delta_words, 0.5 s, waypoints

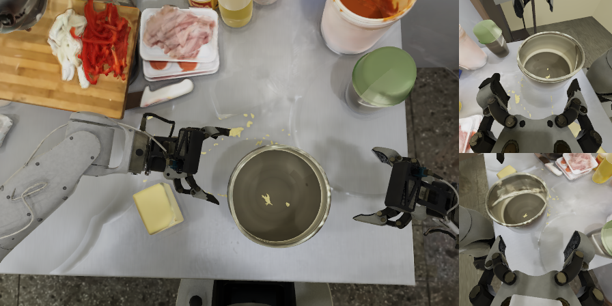R 192 655 29, -82 53 23, 31 7 95, 120. L -55 659 61, 92 36 -13, -16 6 -99, 120. Camera 855, -7 99 13, 100 7 0

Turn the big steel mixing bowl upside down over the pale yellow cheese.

R left 13 down 20 near 38 tipaway 4 ccw 9 tipleft 2 open 1 L left 33 down 15 near 27 tipnear 2 tipleft 8 open 1
